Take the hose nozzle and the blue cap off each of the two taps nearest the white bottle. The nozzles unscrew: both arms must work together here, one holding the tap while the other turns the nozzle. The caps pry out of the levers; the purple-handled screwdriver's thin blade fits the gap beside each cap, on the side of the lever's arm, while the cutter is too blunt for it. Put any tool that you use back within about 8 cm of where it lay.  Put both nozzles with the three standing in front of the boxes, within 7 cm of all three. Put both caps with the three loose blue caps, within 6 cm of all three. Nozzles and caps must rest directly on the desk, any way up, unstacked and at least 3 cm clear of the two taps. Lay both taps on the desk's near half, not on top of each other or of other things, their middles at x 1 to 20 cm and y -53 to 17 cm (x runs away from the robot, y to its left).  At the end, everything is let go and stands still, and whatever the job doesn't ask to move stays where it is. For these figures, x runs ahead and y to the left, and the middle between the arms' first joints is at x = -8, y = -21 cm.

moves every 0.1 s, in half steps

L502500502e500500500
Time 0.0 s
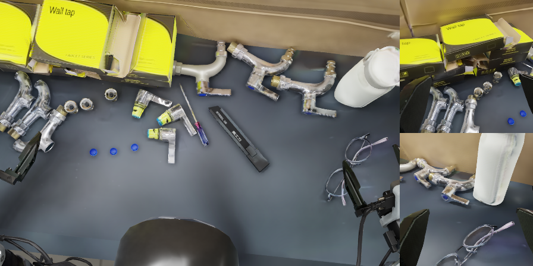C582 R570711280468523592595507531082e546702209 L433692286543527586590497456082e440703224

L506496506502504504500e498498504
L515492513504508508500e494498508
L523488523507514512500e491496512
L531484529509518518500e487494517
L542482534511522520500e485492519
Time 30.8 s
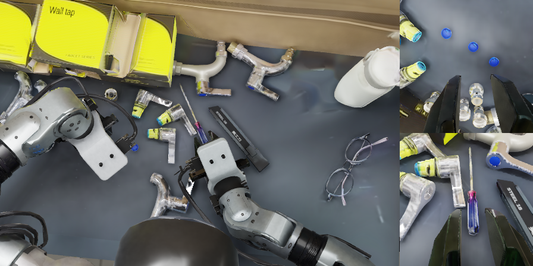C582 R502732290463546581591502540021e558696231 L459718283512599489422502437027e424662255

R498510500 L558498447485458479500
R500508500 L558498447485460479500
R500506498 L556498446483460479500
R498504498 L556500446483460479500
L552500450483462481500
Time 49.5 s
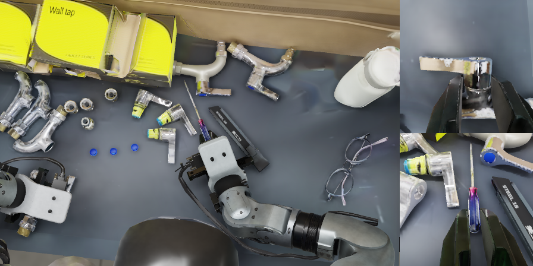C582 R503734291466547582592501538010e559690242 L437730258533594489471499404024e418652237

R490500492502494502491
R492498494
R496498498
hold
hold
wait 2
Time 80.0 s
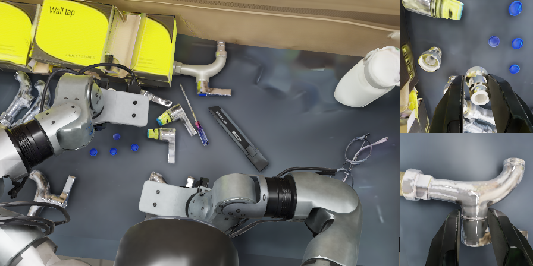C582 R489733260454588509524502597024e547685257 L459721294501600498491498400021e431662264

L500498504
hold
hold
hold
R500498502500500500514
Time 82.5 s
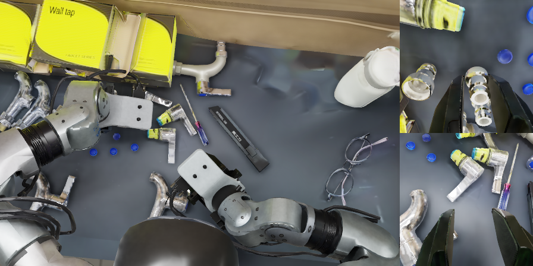C582 R498723278451564559575497566034e561689241 L459730294501600498490498400021e433667265

R520494543521534517500
R518496537519530515500
R513496529515524513500
R507498516508514508500
R505498512506510506500
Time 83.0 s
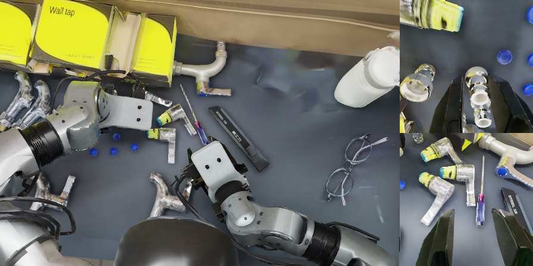C582 R501723285458553574587499550034e561692235 L459731294501600497490498400021e433667265

R506500510506510506500
R509502512506512508500
R507502512506512508500
R505502512506512508500
R504500508504510506500
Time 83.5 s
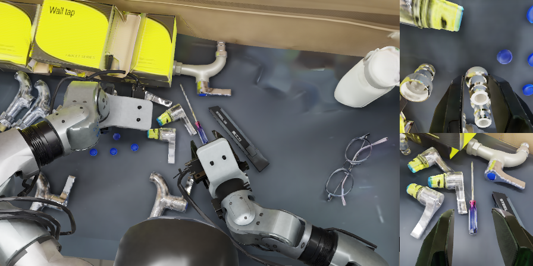C582 R502723288463547580591501542034e560694233 L459731294501600497490498400021e433667265

R502500504502506504500
hold
hold
hold
hold
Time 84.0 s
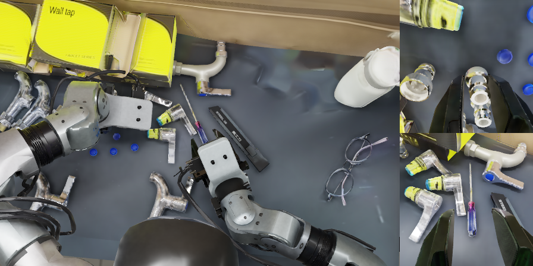C582 R502723289463547581591502540034e560694232 L459731294501600497491498400021e433667265

hold
hold
hold
R498500498502500500486 L500498500500500500514
R500500498500500500486 L500498500500500500506
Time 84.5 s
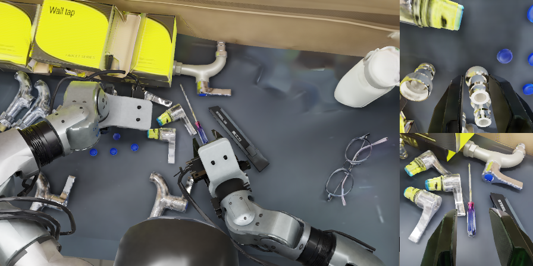C582 R503723289464546581592502540025e560694232 L459731294501600498491498400025e433667265

R500500498500498500492
hold
hold
hold
hold
R498526504500502500500 L502470500
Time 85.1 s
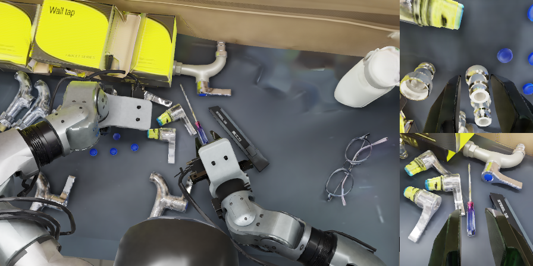C582 R503723288463546581592502540021e560694232 L459730294500600498491498400027e433666265

R496548508 L502440500
R502544510 L504448498
R504532508 L515456479496502492500
R500526506 L525452467493504486500
R498524506 L540462448493508476500
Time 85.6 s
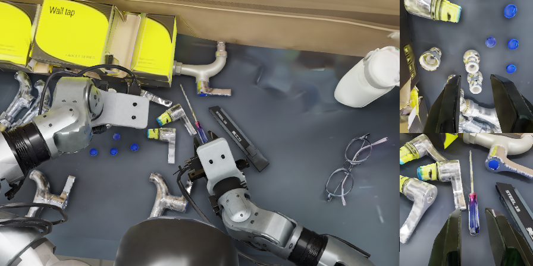C582 R502731290464546581592502539021e558696231 L460719292504600498490498401027e430661263

R500518504 L553486434493512470500
R502512502 L549500440495512474500
R500508502 L551500442495512472500
R500506502 L553500438495512470500
R500504502 L545500442495510472500
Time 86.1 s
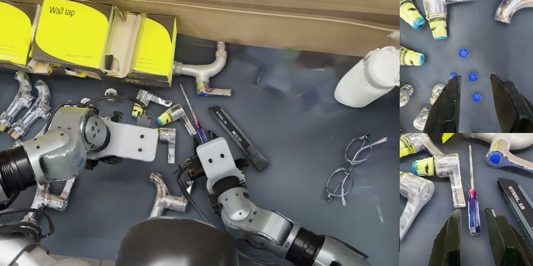C582 R502733290464546581592502539021e557697231 L469718278523597493482497402027e425661258

L549500442495512472500
L547500442495512472500
L545500442495512474500
L530498463495508482500
L527500467495506486500
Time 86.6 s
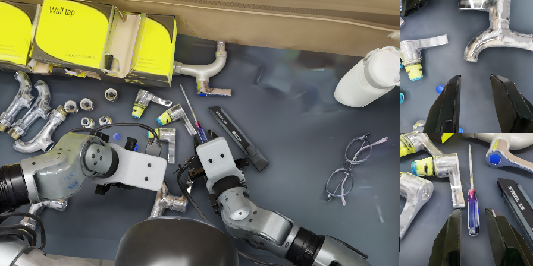C582 R502733291464546581592502539021e557697231 L476719269537592489474499403027e423662254

L523502469495504486500
L522502465495504486500
L521500471495504488500
L519500475496504490500
L515500477496504492500
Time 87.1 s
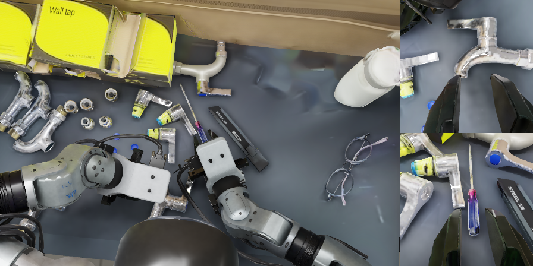C582 R502733291464546581592502539021e557697231 L479719265543589487472500404027e423662253

L513500477496504492500
L513500477496504492500
L511502477496502492500
L509502480494502494500
L505502484494502496500
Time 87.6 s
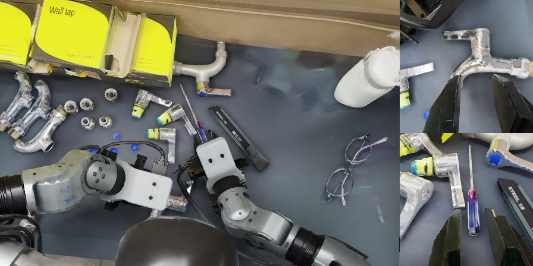C582 R502733291464546581592502539021e557697231 L481719262547587486470501405027e422663253

L503502486
L503502488
L501504488
L501504488
L501504488
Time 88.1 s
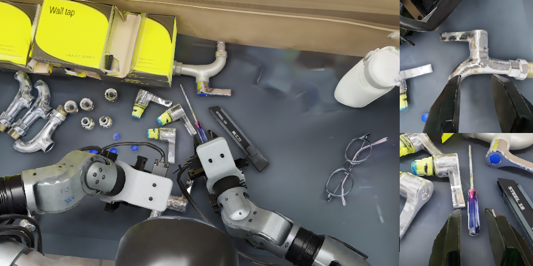C582 R502733291464546581592502539021e557697231 L481719262547587485470500405027e422663253

L502502492
L502500494
L502500496
L502500496
hold
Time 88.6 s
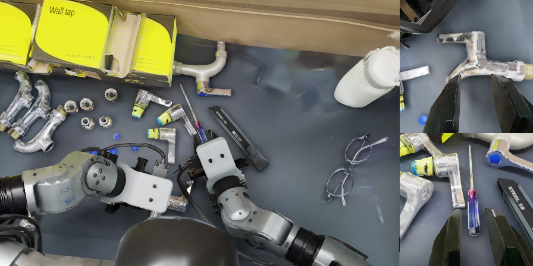C582 R502733291464546581592502539021e557697231 L481719261548586484470499405027e422663253

hold
hold
hold
R500500500500500500479 L500500500500498500511
R500500500500500500479 L500500500500498500511
R500500500500500500491 L500500502502500500507
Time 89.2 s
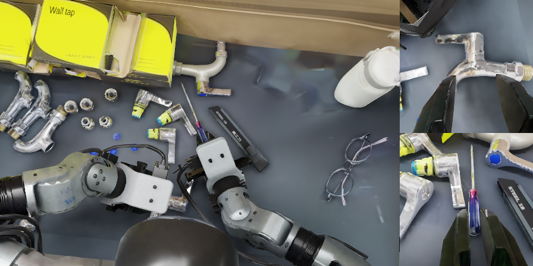C582 R502733291464546581592502539010e557697231 L482719260548586484470499405037e422663253

R500502498500500500491
R500500500500500500491
hold
R502472496
R504444490
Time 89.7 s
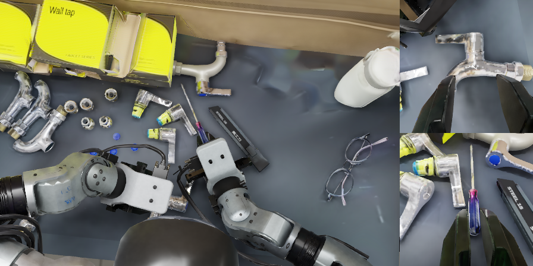C582 R502731290464546581592501539010e558696231 L482719260548586484470499405037e422663253

R509430484500490500491
R515436479500480500491
R521460475498468500491
R519478471498460502491
R523490473500458502491
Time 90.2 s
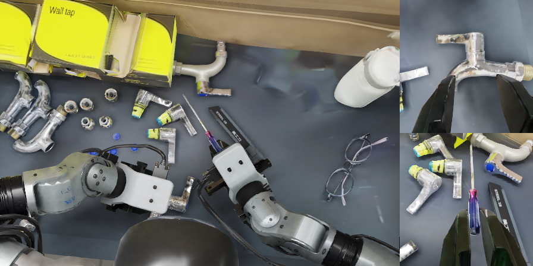C582 R508723284450549571582500557010e569686230 L482719261548586484470499405037e423664254

R521492475500458504491
R523490479502458504491 L520512493503498514500
R527494479502458502491 L537522486507496528500
R529494479502458500491 L537536480505494532500
R529494479502458500491 L513548487503492530500
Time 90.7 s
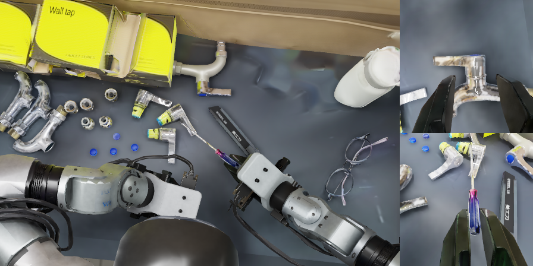C582 R513723277429549550559503581010e576675227 L490723258538591487470500405037e432672263

R531496477502458500491 L500544498503492520500e539526524
R533498477502458500491 L496536502502496510500e518510509
R535498478502458500491 L496526498
R537498478502458498491 L504518496
R539496480504460498491 L504512500
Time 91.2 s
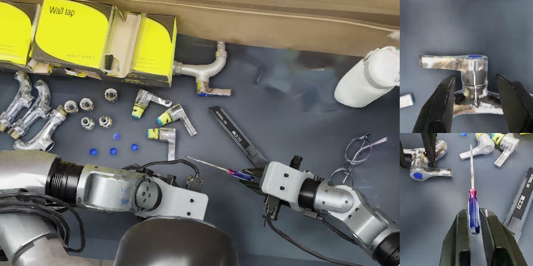C582 R519723270416548523529504596010e577671227 L490729257533594489472498404037e437675266

R541498480504460498491 L504508500
R541498480502460498491 L504504500
R541498480502458498491
R535508480502460498491
R531516483502464496491
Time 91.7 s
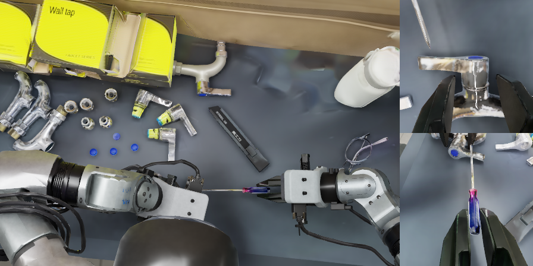C582 R525724264413548495496503600010e576673230 L490730257533594489472498404037e437676266

R524514491502478496491
R516514501502490496491
R506516506
R502516510
R502514510 Le502490506
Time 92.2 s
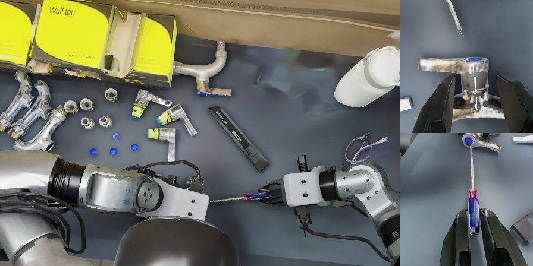C582 R526728262414549487487504599010e574676232 L490730257533594489472499404037e437676266

R503512512 Le502488506
R503510512
R503510512 L496502496
R503506512
R505502512
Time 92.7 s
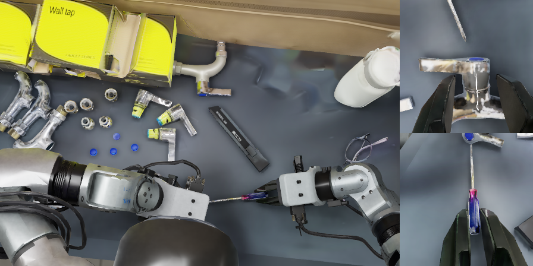C582 R525731262414549486487504599010e573679232 L490730257533594489472499404037e437675266

R507498512
R507498512
R506498510
R506498510
R504496510
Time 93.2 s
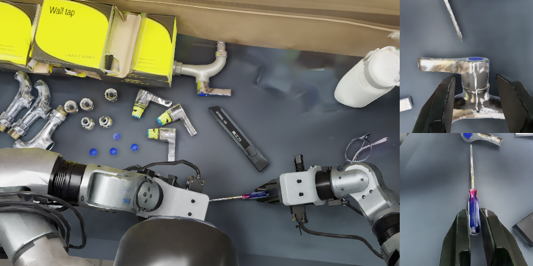C582 R525731263414550487487503599010e573679232 L490730257533594489472499404037e437675266

R504496508
R502498506
R502498504
hold
hold
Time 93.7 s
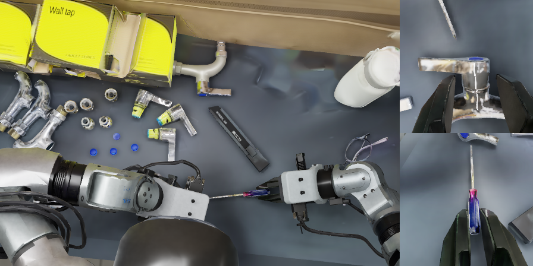C582 R526731263414550488488503599010e573678232 L490730257533594489472499404037e437675266

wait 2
L500500500500500500463
L500500502500500500463
L500500500500500500477
L500500500500500500477
L500500500500500500477
R494500496
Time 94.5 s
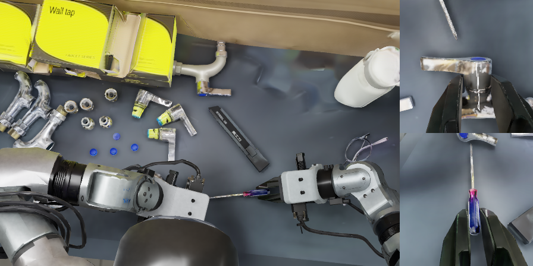C582 R526731264414550488488503599010e573678232 L490730258533594490472499404024e437675266

R490500494
R488502491
R487504487
R487506485
R487504485
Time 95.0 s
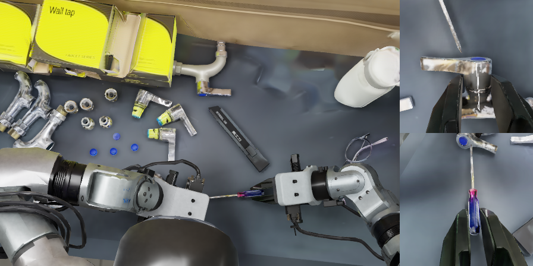C582 R523730263414549489489502599010e573678232 L490730258533594490472499404024e437675266

R491506486
R496506490
R500506492
R500506492
R500506492
R500506492
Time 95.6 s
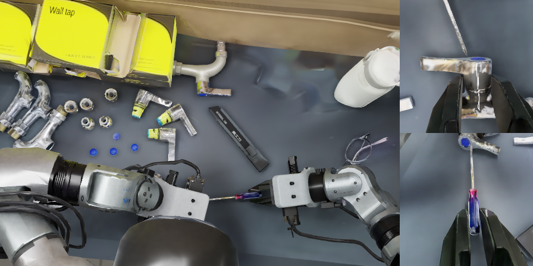C582 R522730262414550489489502599010e574677232 L490730258533594490472499404024e437675266

R500504494
R500502496
hold
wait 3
R498498502
R496498506
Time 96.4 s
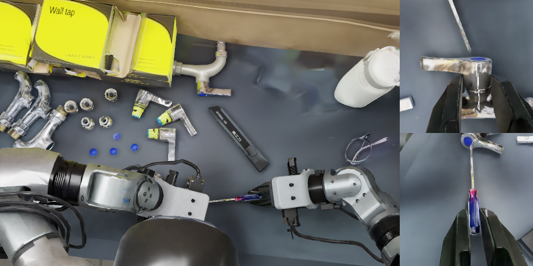C582 R522730261414550488488503599010e574677232 L490730258533594490472499404024e437675266

R494498504
R492498504
R492498500
R492498502
R490496500
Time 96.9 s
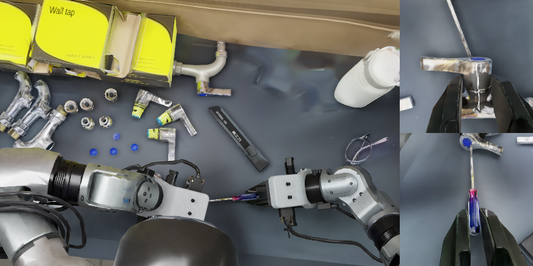C582 R521731262414550489489504599010e573678232 L490730258533594489472499404024e437674266

R490496500
R490496500
R496498500
R496498500
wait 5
R496498508500490502491
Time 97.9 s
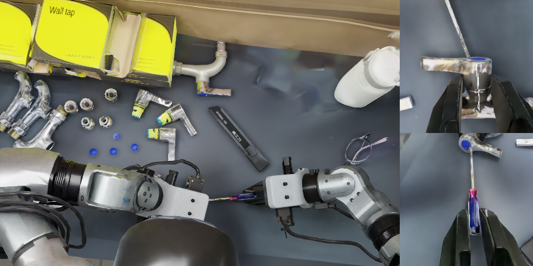C582 R520730262414550488488503599010e573678233 L490730258533594489472499404024e437674266

R497498516500482502491
R495498520500478502491
R495498518500478502491
R493498518500478502491
R493498518500478502491
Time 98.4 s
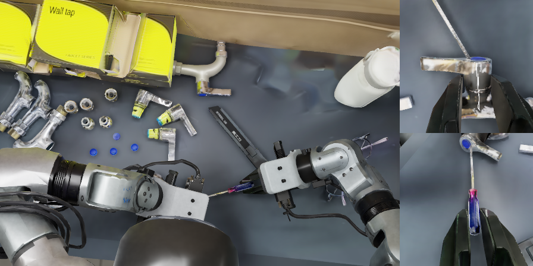C582 R519730266418551475473503596010e569681239 L490730258533594489472499404024e437674266

R495498512498486502491
R494498510498488504491
R492498510498488504491
R493496512500486502491
R491496512500486502491
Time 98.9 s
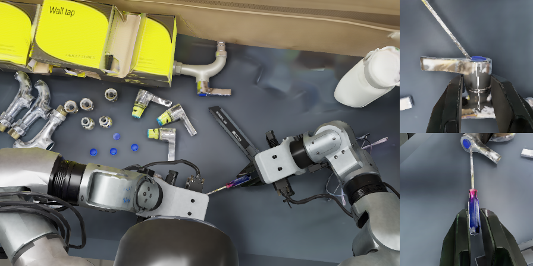C582 R518730269422551464460503592010e564683246 L490730257532594489472499404024e437674266

R489496513500486504491
R489496513500486504491
R490496508500492504491e481496525
R494496508e493492514
R498498510
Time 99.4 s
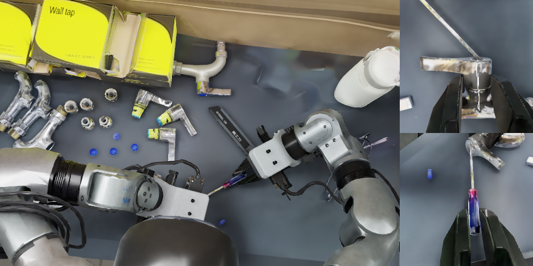C582 R516730269425550456451504587010e559683250 L490730257533594489472499404024e437674266

R500498510502506502491
R500498510
R498496510
R498496510
R498496508
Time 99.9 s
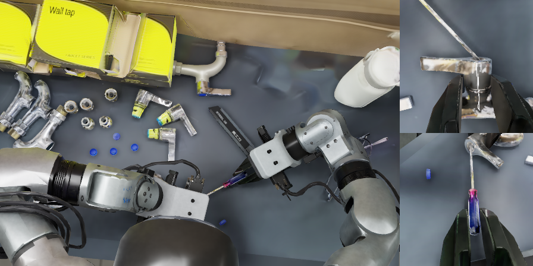C582 R516730269425550457452503588010e560683250 L490730257533594489472499404024e437674266

R498496508
R498498506
R498498506
R498498504
R498498504
R496498502
hold
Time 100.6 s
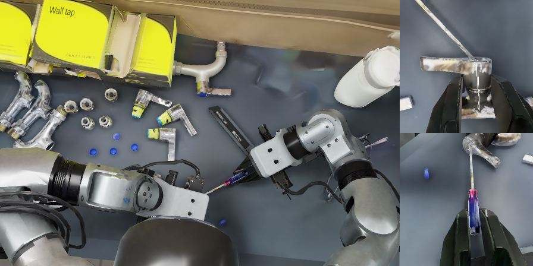C582 R517730270424550458453503588010e559683250 L490730258533594489472499404024e437674266

hold
R512498509 L500500500500500500514
R529498517 L500500500500500500511
R529482525500510500491 L500500500500500500509
R525468523498522498491
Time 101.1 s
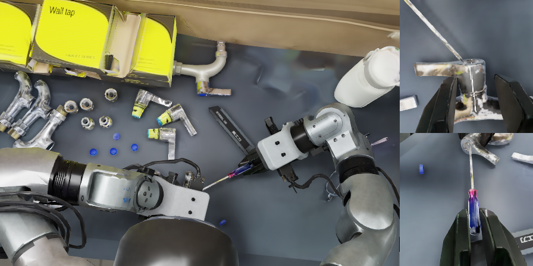C582 R519727275421549464458500591010e559682251 L490730258533594490472500404034e437674267

R505466520496534498491 L498500496
R490478500492532498491
R484492495492534498491e541464472 L496476502
R484498495494536498491e535466472 L496452502
R484504491492536498491 L486440507500500494500
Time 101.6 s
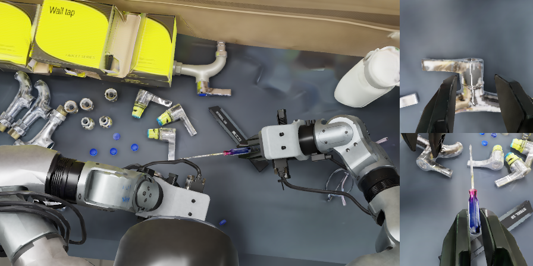C582 R516721281413548492490499599010e569674246 L490725257533594489471498404034e436672266

R484508491492538498491 L474444511497500486500
R486510491492538498491 L469464513495502480500
R488510493494538498491 L477478517499506476500
R486508493494538498491 L482490511499506480500
R486510493494538498491 L487494513501504484500
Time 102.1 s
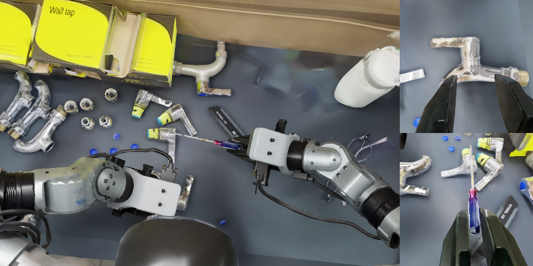C582 R512721284414547522524500597010e573671241 L483719259545588484471498404034e424663256

R486510493494538498491 L490496510502504490500
R486510493496538500491 L490498510502502494500
R486508493496538500491 L494500508
R486508493496538500491 L494502508
R484506495496536500491 L496502506
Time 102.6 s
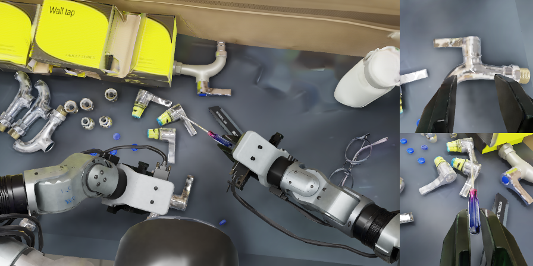C582 R509721286427546550556500583010e573672239 L482719260549586483469499405034e422662253

R482506495496536500491 L494502506
R482504495496538500491 L494502506
R482504495496538500491 L494502506
R484506497498538500491 L496502504
R484506499498538500491e472552495
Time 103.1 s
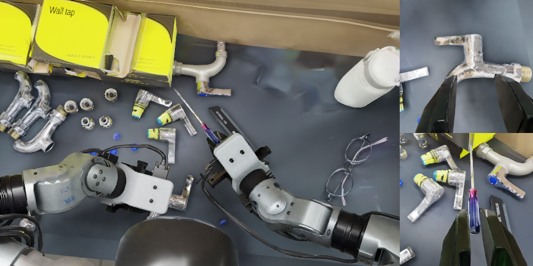C582 R505721288447546571580501560010e569680240 L482719260548586484470499405034e422662253

R484510499500538500491e464558494 Le502490504
R484512503500538500491 Le502490504
R488524505502526500491
R496538504500514498491 L500502494
R498540502502506498491
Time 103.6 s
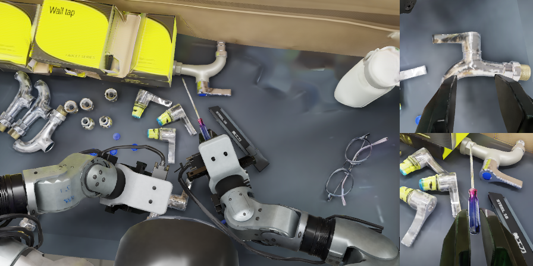C582 R503726290466547581592502538010e562690239 L481719260548586484470499405034e423661253

R494524496 L502498504
R492520492 L502498504
R492518492500494502491
R490522490500492502491
R488520491500492502491
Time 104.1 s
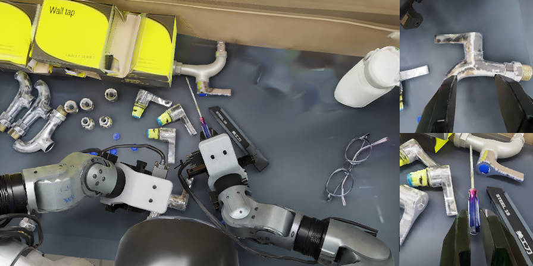C582 R504730292468547583594501535010e560692239 L481719261548586484470499405034e423661253

R488518491500492502491
R488518491500492502491
R487520489500490502491
R487514489500490502491
R487508487502492502491
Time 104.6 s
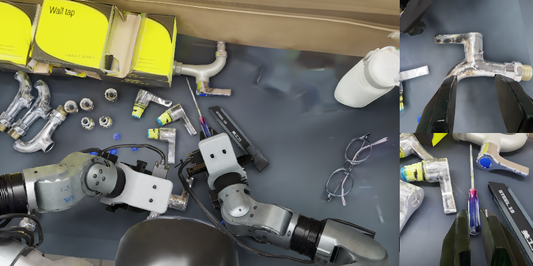C582 R504733292468547583594501535010e559693238 L481719261548586484470499405034e423661253

R485504487500492502491
R487504487500492502491
R489504486500492502491
R489504486500492502491
R490502490502492502491
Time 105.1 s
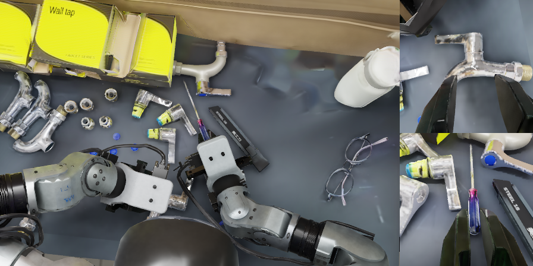C582 R503733291466546582593501537010e559693238 L481719261548586484470499405034e423661254

R494500494
R498500496
hold
hold
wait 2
R498500500500500500514
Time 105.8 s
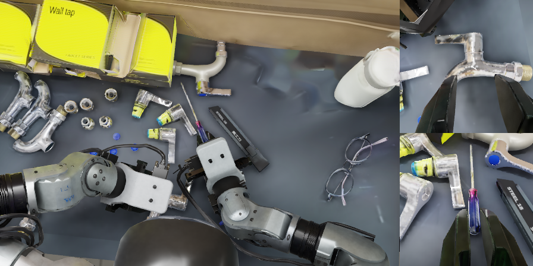C582 R502733290465546582592502539011e559693237 L481719261548586484470499405034e423661254

R498500500500500500511
R500500500500500500508
hold
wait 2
R502470496
R504440492
